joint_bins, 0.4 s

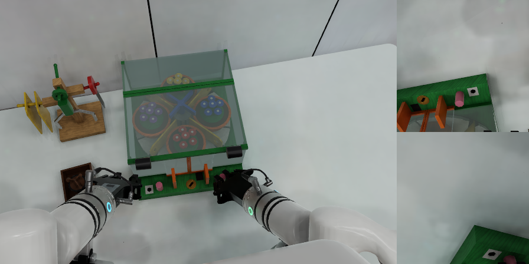R joints 19 108 -154 -99 -11 58 -115, 332 -61 46, 60 24 -76, -37 93 0, 13. L joints -45 -79 159 121 -18 -65 94, 339 123 124, 51 -21 -84, 33 94 -3, 24. Camera 103 35 782, 42 -8 -90, -19 -98 0

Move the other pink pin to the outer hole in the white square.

131 127 125 128 128 128 133 19 161 93 146 97 193 147 143 101
